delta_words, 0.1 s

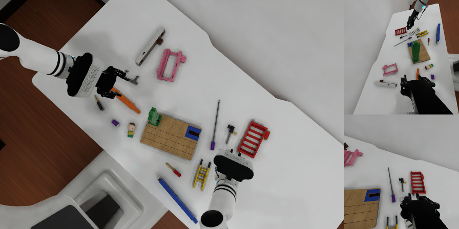R 212 774 -37, 36 82 45, 90 -18 -40, 23. L -157 679 175, 49 87 -1, -48 26 -83, 49. Camera 843, 0 99 13, 100 0 0

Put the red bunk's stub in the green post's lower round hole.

R right 12 down 9 away 11 tipnear 1 cw 2 tipright 2 open 1 L tipaway 0 open 1
